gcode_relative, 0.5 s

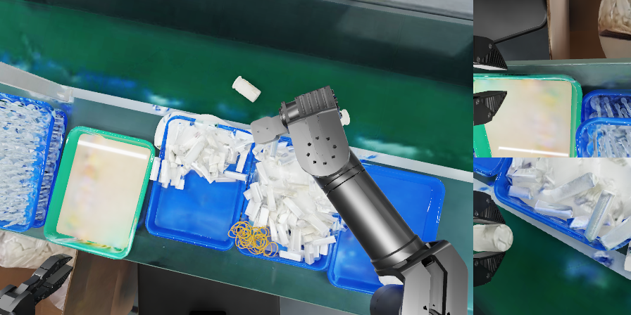R 542 -367 75, -2 -32 -95, 96 26 -11, 37. L 190 285 95, 35 -20 -91, 90 -20 39, 29. Camera 450 -203 871, 1 7 -100, -1 -100 -7

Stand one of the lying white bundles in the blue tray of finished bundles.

T1 G91 G1 X-38.6 Y-33.2 Z15.7 A21.1 B-9.1 C-28.9 S21.9
T2 G91 G1 X-1.9 Y1.0 Z-1.0 A-0.1 B0.4 C0.3 S30.3
